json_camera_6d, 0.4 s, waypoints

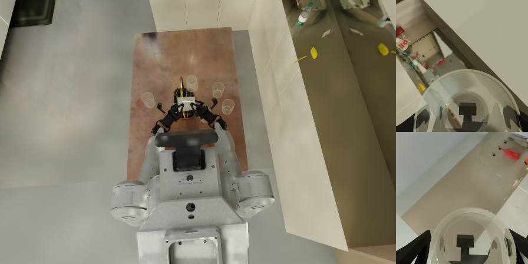R -31 -161 1190, -75 -60 -28, -5 -37 93, 77. L -87 -154 1193, 66 -72 -23, 5 35 -94, 76. Camera 1410, -1 -32 -95
{"right": {"position": [-0.031, -0.161, 1.190], "rotation": [0.658, -0.710, -0.252, -0.048, -0.373, 0.926], "gripper": 0.077}, "left": {"position": [-0.087, -0.154, 1.193], "rotation": [-0.753, -0.604, -0.261, 0.048, 0.346, -0.937], "gripper": 0.076}}

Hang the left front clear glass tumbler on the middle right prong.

{"right": {"position": [-0.032, -0.163, 1.190], "rotation": [0.657, -0.710, -0.254, -0.042, -0.371, 0.928], "gripper": 0.057}, "left": {"position": [-0.088, -0.154, 1.191], "rotation": [-0.754, -0.602, -0.261, 0.045, 0.350, -0.936], "gripper": 0.066}}
